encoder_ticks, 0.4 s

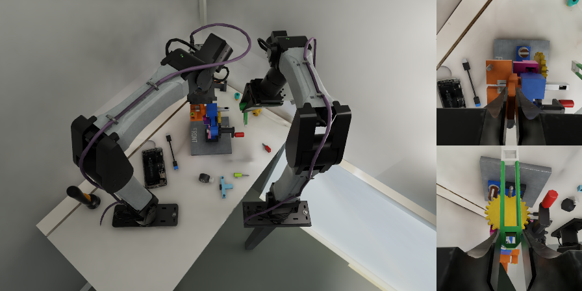R joints 4 93 85 -78 -14 84, 293 -111 177, 5 25 -97, -98 -15 -9, 24. L joints -39 88 86 -61 -23 -36, 294 26 210, 57 3 -82, 4 -100 -1, 8. Camera -192 -8 837, 47 -2 -88, -2 -100 1
2088,3106,3015,1163,1884,3009,24,1605,3051,3030,1356,1791,1640,8

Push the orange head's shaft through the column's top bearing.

2097,3141,3000,1170,1825,3060,11,1605,3051,3030,1356,1791,1640,0
